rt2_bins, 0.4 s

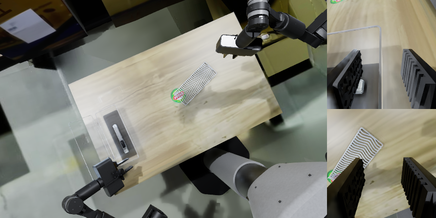R 503 -237 234, 1 0 -100, -71 -70 0, 32. L 424 390 82, -10 -82 -56, -95 25 -19, 34. Camera 446 165 1169, 6 -6 -100, -64 -77 0

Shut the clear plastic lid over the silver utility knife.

0 128 128 128 128 128 128 153 129 131 146 128 128 128 150
